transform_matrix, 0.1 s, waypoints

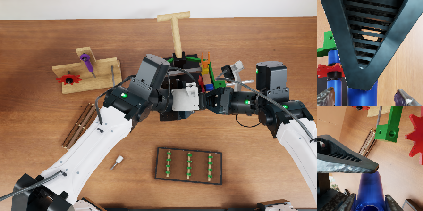R 304 -63 221, 25 87 -42, 25 -48 -84, 22. L 301 -34 213, 20 -73 -65, -96 -2 -27, 48. Camera 25 41 881, 37 2 -93, 0 -100 -2
right matrix: 0.936 0.253 0.246 0.304 -0.100 -0.478 0.873 -0.063 0.339 -0.841 -0.422 0.221; gripper: 0.022
left matrix: -0.183 -0.962 0.203 0.301 -0.684 -0.024 -0.729 -0.034 0.706 -0.272 -0.654 0.213; gripper: 0.048

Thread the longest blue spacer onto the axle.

right matrix: 0.936 0.251 0.248 0.304 -0.102 -0.479 0.872 -0.063 0.338 -0.841 -0.422 0.221; gripper: 0.011
left matrix: -0.192 -0.959 0.210 0.303 -0.684 -0.023 -0.729 -0.034 0.703 -0.284 -0.652 0.212
